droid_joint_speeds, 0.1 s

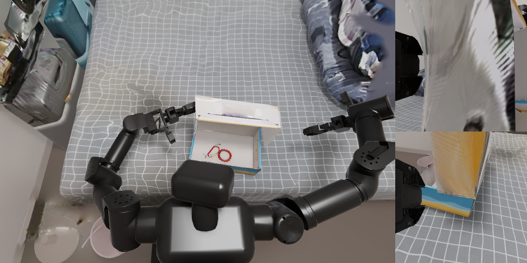R joints 62 -111 -50 -56 -59 62 94, 392 -495 819, 6 71 -70, 14 -70 -70, 0. L joints -41 36 -41 -75 -57 -46 15, 545 4 811, 37 -93 6, 16 0 -99, 0. Camera -35 31 1757, 42 -2 -91, -2 -100 2

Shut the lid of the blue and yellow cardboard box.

[0.00, 0.00, 0.00, 0.00, 0.00, 0.00, 0.00, 1.00, 0.15, 0.38, -0.14, -0.64, -0.70, 0.48, 0.55, 1.00]
